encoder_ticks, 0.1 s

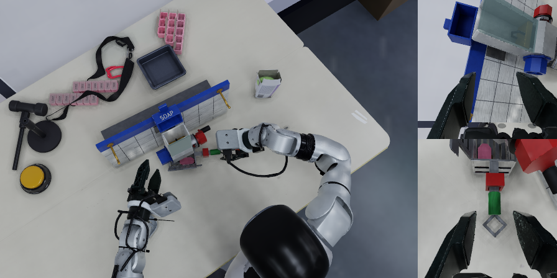R joints -39 -50 26 -20 30 64 35, 298 -94 54, 34 53 -78, 87 -49 5, 42. L joints -37 79 -40 -17 -8 -11 -5, 334 95 184, 67 -72 -20, -41 -14 -90, 48. Camera 80 115 1139, 23 -17 -96, -59 -81 0
1609,1476,2349,1821,2389,2774,2441,42,1629,2950,1594,1853,1959,1921,1994,48

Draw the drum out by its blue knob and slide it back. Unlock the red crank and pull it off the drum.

1651,1402,2379,1721,2281,2596,2407,48,1752,2893,1553,1892,2278,1892,2249,50
